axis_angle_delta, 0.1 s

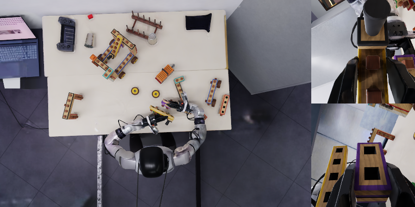R 296 -104 129, 27 94 21, 39 9 -92, 31. L 223 -82 161, 21 -98 -4, 42 12 -90, 31. Camera 240 -24 1505, 5 -1 -100, -9 -100 0

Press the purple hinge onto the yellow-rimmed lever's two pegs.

right position: -0.1 0.3 0.9; rotation: 0.46 -0.83 0.32 1.8; gripper: 0.0
left position: 0.0 0.0 0.0; rotation: 0.87 -0.46 0.14 0.1; gripper: 0.0
